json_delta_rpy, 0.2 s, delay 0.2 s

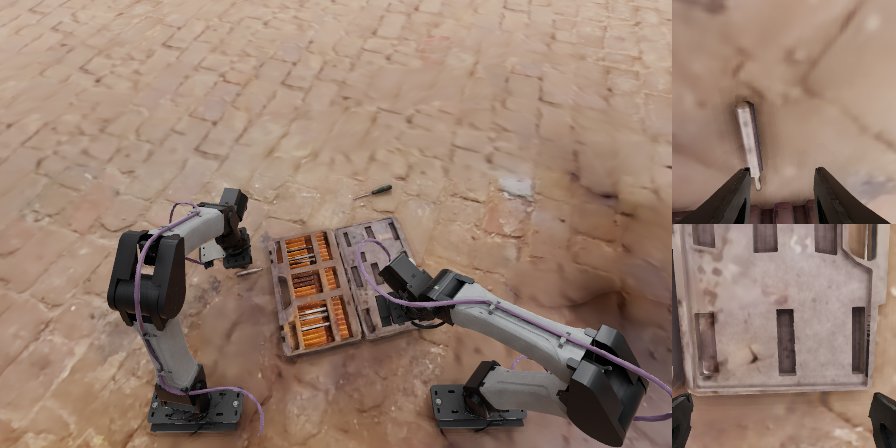R 194 -158 117, 32 6 -94, 21 -98 1, 90. L 357 252 48, 10 -2 -99, 98 20 9, 33. Camera -121 0 933, 56 0 -83, -1 -100 0

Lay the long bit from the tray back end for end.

{"left": {"position": {"x": -4.0, "y": 1.0, "z": -9.6}, "rotation": {"roll": 0.2, "pitch": 1.9, "yaw": 0.3}, "grip": 0.33}}
